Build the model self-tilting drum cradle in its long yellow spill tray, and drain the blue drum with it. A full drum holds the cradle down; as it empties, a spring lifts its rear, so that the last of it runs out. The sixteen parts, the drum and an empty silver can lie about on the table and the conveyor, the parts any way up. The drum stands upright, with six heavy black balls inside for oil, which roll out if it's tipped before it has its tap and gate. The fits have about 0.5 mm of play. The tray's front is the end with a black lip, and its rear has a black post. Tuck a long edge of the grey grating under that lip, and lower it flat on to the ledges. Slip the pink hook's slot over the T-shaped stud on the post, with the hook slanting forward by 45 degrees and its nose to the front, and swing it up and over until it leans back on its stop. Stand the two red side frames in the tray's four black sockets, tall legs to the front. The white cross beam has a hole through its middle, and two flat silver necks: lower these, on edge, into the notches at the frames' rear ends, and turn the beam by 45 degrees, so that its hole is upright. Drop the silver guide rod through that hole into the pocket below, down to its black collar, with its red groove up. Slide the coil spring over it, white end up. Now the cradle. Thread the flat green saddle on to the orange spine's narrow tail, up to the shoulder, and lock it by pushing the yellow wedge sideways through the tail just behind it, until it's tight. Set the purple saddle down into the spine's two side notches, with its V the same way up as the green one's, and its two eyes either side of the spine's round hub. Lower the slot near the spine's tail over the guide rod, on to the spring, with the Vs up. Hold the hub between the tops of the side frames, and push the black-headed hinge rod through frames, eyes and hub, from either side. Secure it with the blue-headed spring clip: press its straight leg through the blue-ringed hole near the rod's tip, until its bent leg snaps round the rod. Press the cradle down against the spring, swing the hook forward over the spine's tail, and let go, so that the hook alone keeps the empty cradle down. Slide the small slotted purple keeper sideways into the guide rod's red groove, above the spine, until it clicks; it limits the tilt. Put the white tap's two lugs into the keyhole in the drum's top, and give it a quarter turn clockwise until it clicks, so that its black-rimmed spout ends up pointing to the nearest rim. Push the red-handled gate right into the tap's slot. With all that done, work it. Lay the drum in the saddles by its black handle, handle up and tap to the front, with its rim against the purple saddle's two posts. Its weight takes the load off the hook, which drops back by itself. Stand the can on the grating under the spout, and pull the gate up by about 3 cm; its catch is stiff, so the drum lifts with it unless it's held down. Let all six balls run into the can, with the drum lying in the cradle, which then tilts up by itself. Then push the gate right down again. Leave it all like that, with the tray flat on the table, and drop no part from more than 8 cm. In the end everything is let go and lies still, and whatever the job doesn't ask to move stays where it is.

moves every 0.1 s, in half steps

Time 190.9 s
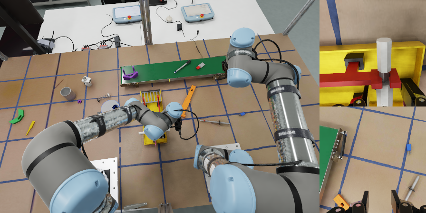C565 R589679372523597510536501407034 L493739319475597496510499400050

L510464501
L514456502
L516454502
L516454500
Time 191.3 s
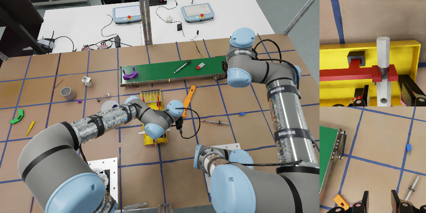C565 R589679372523597510536501407034 L494734320475597496510499401050

L512466500
L508476499
L506486499
L504492500
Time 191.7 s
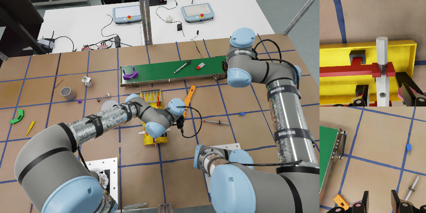C565 R589679372523597510536501407034 L495731320475597496510499400050

L504496500
L504498500
hold
hold
